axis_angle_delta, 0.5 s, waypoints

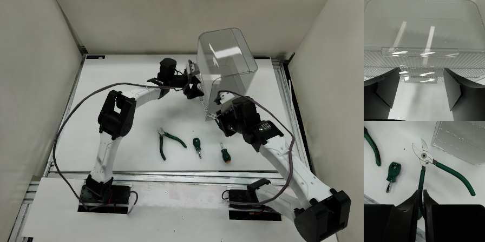R 255 -163 169, 58 41 -71, 58 -81 0, 6. L 484 -83 118, 20 -94 -26, -98 -21 3, 69. Camera -130 -24 913, 47 2 -88, 3 -100 -1

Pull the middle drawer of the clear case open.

right position: 0.0 0.0 0.0; rotation: -0.51 0.76 -0.42 0.1; gripper: 0.0
left position: -1.7 6.7 0.0; rotation: 0.40 -0.74 -0.54 0.8; gripper: 5.4
